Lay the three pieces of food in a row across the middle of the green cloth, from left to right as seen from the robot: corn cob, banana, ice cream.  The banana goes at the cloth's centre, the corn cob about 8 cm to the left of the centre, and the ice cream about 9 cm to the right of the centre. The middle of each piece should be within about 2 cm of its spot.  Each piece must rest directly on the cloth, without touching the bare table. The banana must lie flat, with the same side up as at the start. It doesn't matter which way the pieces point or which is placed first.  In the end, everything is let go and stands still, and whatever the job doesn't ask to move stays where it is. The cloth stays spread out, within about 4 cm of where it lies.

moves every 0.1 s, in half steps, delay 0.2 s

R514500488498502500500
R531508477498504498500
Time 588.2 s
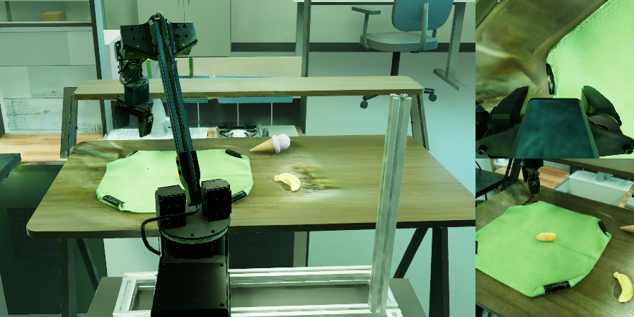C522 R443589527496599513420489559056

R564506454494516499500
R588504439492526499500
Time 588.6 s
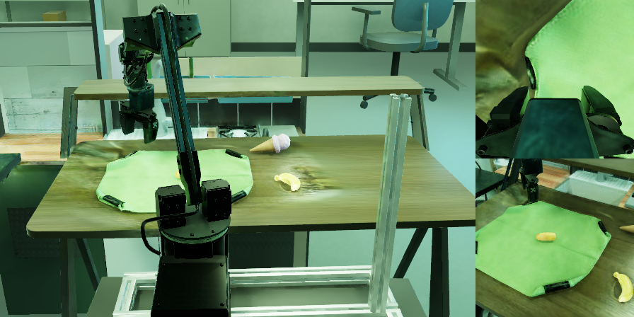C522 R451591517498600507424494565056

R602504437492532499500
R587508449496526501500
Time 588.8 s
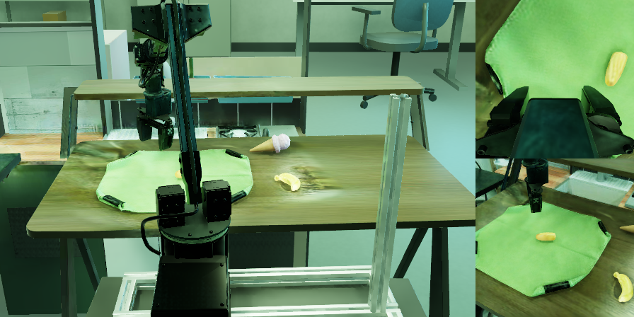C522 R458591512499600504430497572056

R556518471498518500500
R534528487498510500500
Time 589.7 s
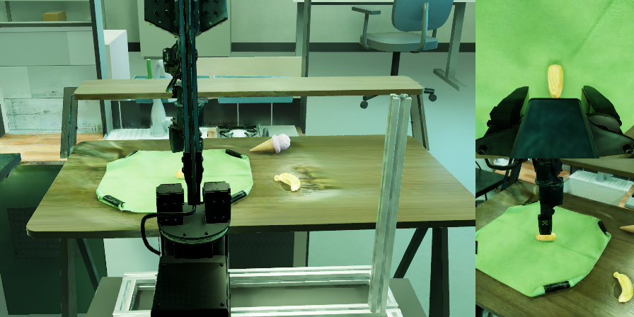C522 R472594503500600501442499581056

R504506497
R502504500
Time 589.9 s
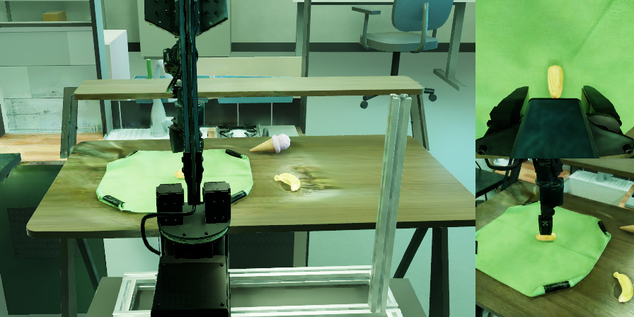C522 R473594503500600501442499582056

hold
hold
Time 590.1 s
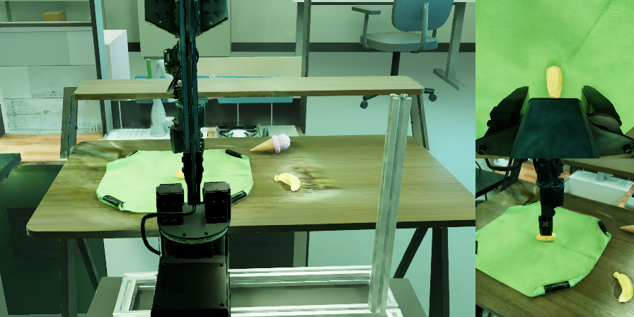C522 R473594503500600501443499582056

hold
hold
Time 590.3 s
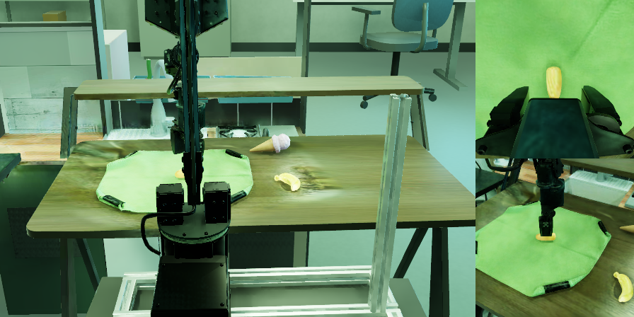C522 R473595503500600501443499582056

R498522502
R500544500
R499550496
R499546494
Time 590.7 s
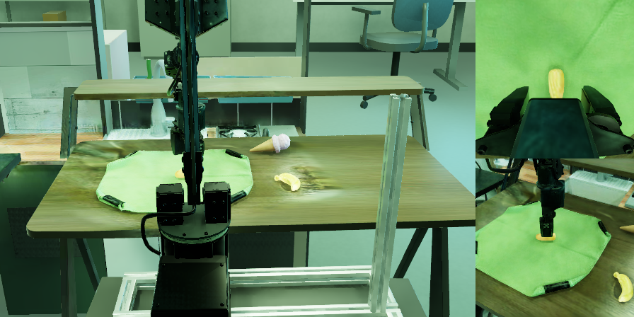C522 R473598504499600502443498582056

R500526498
R499510496
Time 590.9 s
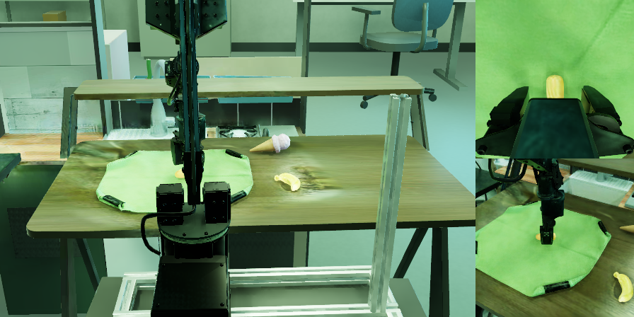C522 R473602504499600502443498582056

hold
hold
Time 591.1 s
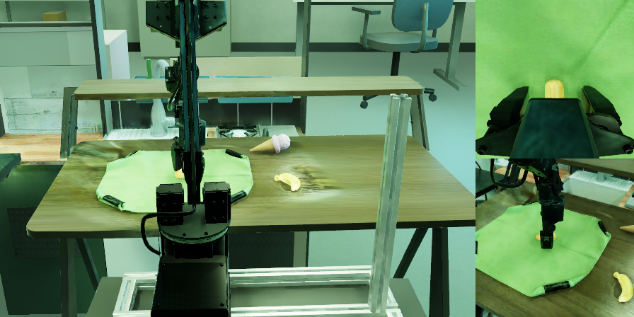C522 R473604503500600501443499582056

hold
R500500500500500500460
R500500500500500500460
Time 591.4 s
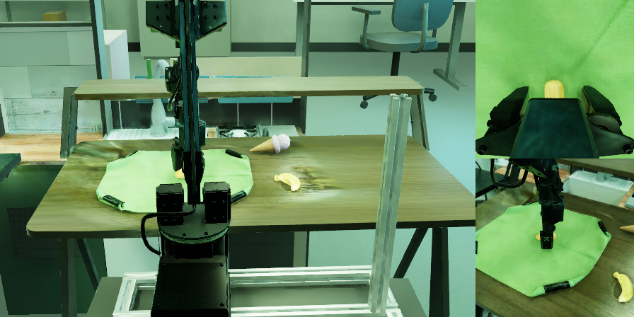C522 R473604503500600501443499582056

R500500500500500500460
R500500500500500500477
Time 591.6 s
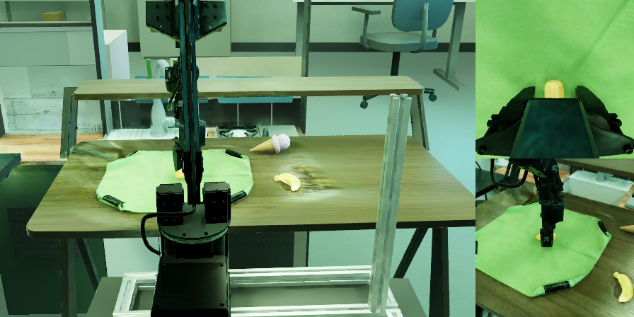C522 R473604503500600501443499582033

R500500500500500500482
R500500500500500500482
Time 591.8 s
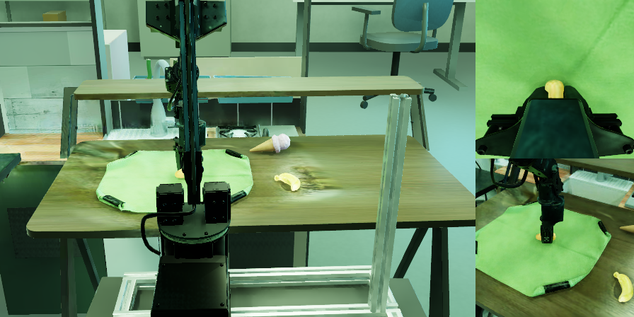C522 R473604503500600501443499582018

R500500500500500500482
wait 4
R498482500
R496462501
R466448501
R436440501
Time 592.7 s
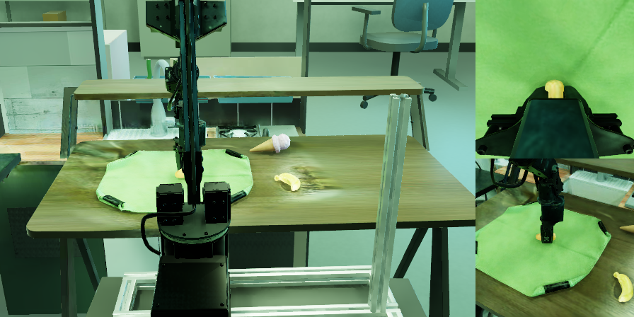C522 R473603502500600499443501582018

R395460501
R366482497504492499490
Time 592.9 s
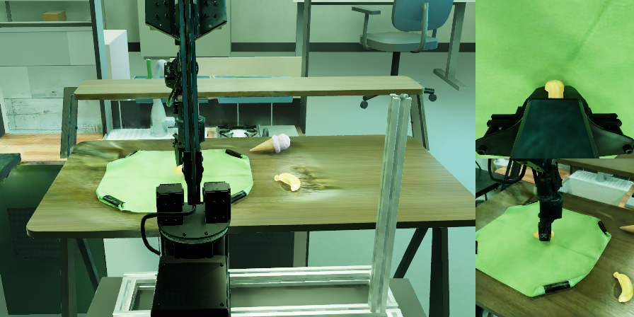C522 R470599502500600498446502584018

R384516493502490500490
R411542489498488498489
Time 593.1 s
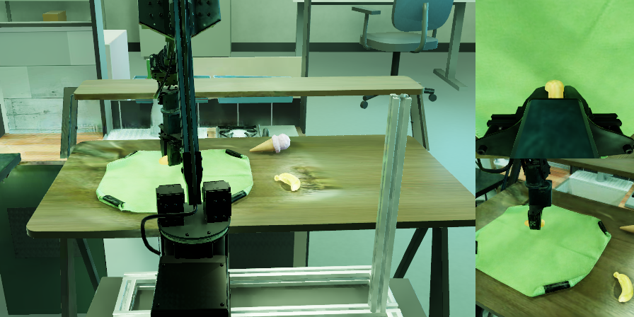C522 R459595503499600502447498585011

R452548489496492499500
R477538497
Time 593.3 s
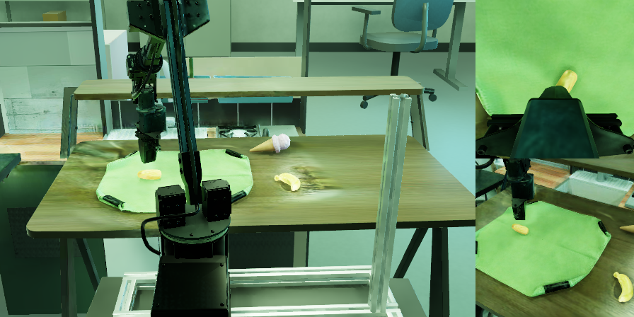C522 R451599501500600500444500583000

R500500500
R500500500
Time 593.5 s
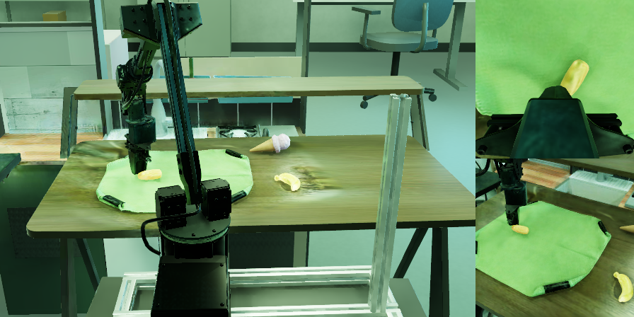C522 R449602501500600499443500582000

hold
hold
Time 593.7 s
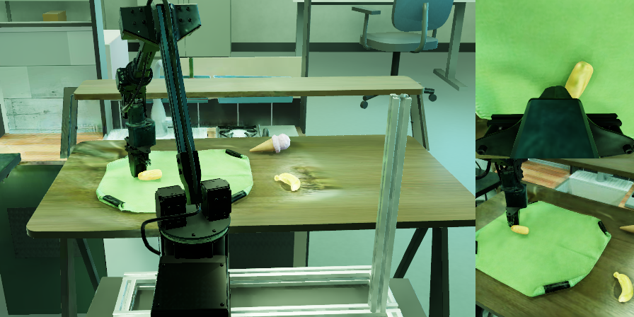C522 R449603501500600500443500582000

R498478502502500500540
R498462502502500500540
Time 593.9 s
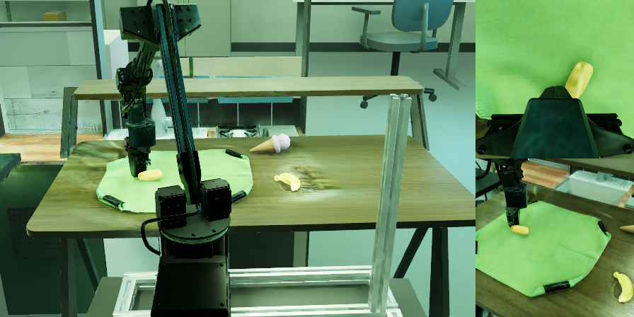C522 R449603501500600500443500582000

R504456499500514500540
R508450499502530500526
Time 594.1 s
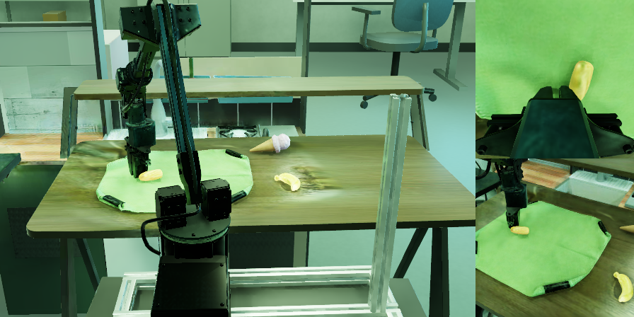C522 R449602501500600499443501582030

R518462497504538499512
R525476494504540499500
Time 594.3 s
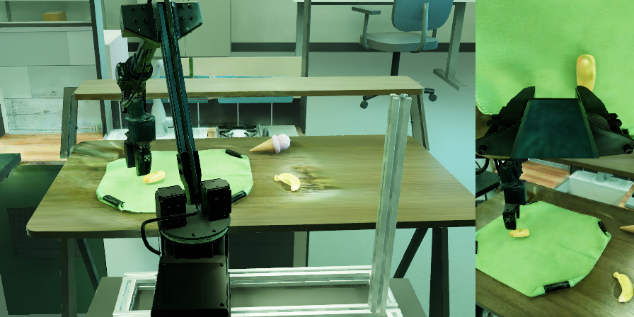C522 R449598501500600499452501587051

R531490491502532500500
R533498491500524500500
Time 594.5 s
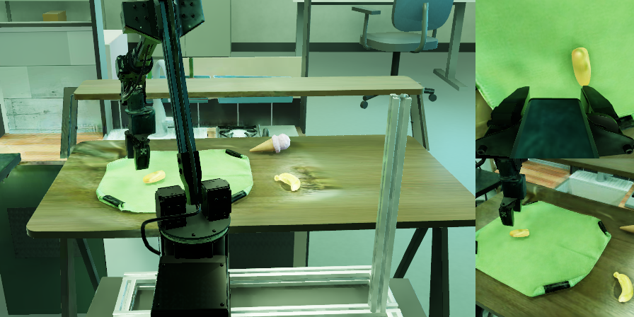C522 R450596501499600501464499593055

R522496497502514500500
R512494502504506499500
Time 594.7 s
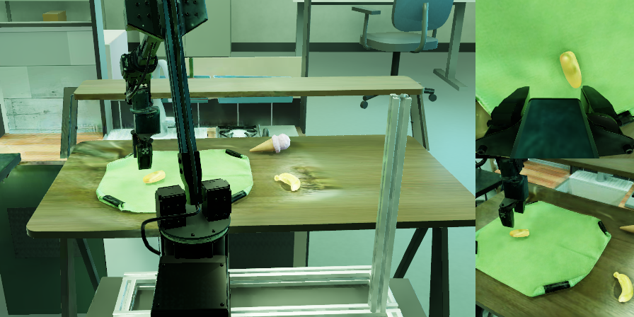C522 R453596499500600499472501596055

R505492503
R502494502
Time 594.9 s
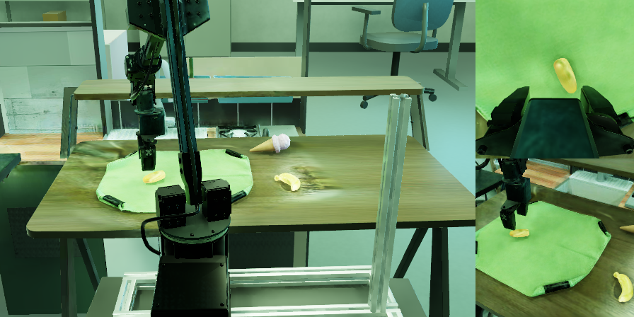C522 R454596499500600499474500596055

R503494504
R503494504
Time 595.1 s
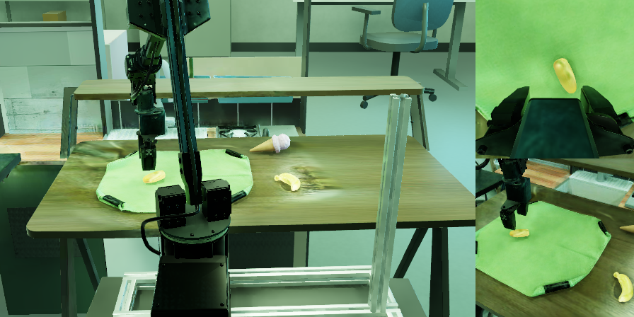C522 R454596499499600500474500597055

R502496502
hold
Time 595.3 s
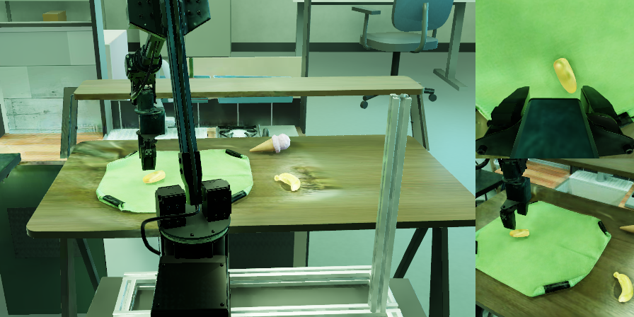C522 R454596499499600500474500597055

hold
hold
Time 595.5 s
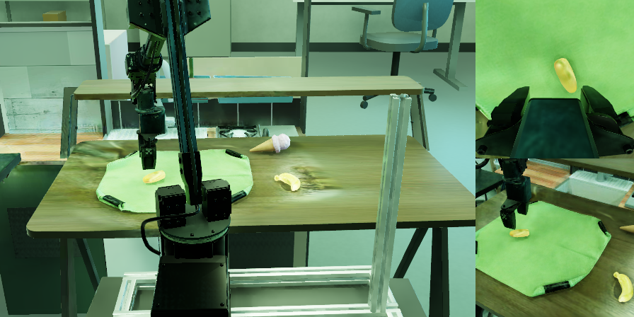C522 R454595499499600500475500597055

hold
R503502495500486500500
R508502489500474500500
R510506486500464500500
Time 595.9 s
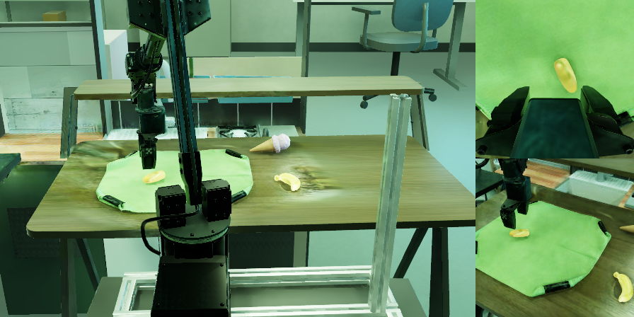C522 R454595499499600501473499596055

R508508489500460500500
R507522493500464500500
